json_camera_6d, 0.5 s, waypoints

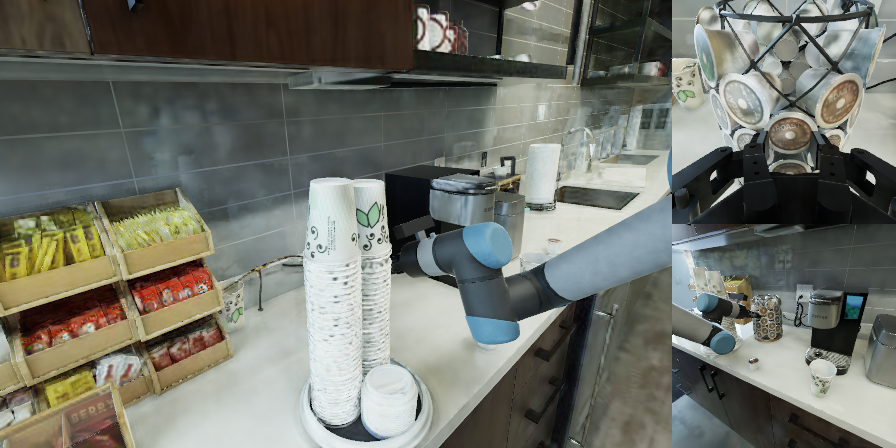R 101 100 776, -53 24 81, 78 -24 58, 36. Camera 516, -6 -95 -31
{"arm": {"position": [0.101, 0.100, 0.776], "rotation": [-0.329, -0.943, 0.058, 0.781, -0.237, 0.578], "gripper": 0.036}}

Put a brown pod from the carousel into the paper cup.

{"arm": {"position": [0.150, 0.100, 0.717], "rotation": [-0.412, -0.891, 0.190, 0.782, -0.239, 0.576], "gripper": 0.026}}
